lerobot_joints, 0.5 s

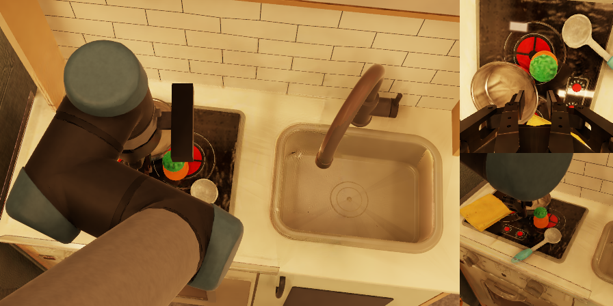R joints -199 -89 144 -152 -87 64, 390 22 106, 13 2 -99, -98 -12 -13, 30. Camera 75 -137 909, 38 4 -92, 12 -99 0
{"j1.pos": -199.1, "j2.pos": -88.5, "j3.pos": 143.8, "j4.pos": -151.8, "j5.pos": -86.7, "j6.pos": 63.8, "grip.pos": 35}

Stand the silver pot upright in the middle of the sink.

{"j1.pos": -199.2, "j2.pos": -88.9, "j3.pos": 143.5, "j4.pos": -150.9, "j5.pos": -87.0, "j6.pos": 63.7, "grip.pos": 0}
